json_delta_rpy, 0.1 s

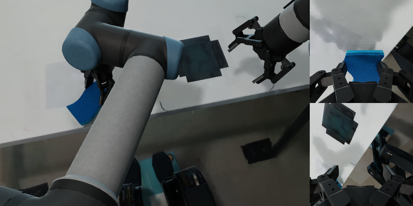R 572 -232 188, 14 40 -91, -82 -46 -33, 85. L 639 124 58, -17 26 -95, -87 -49 2, 56. Camera 142 57 860, 48 -9 -87, -18 -98 0

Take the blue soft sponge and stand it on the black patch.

{"right": {"position": {"x": -1.5, "y": -3.3, "z": 1.2}, "rotation": {"roll": -0.8, "pitch": -0.6, "yaw": 0.1}}, "left": {"position": {"x": -0.3, "y": 1.1, "z": -2.3}, "rotation": {"roll": 0.9, "pitch": 0.4, "yaw": 0.1}, "grip": 0.19}}
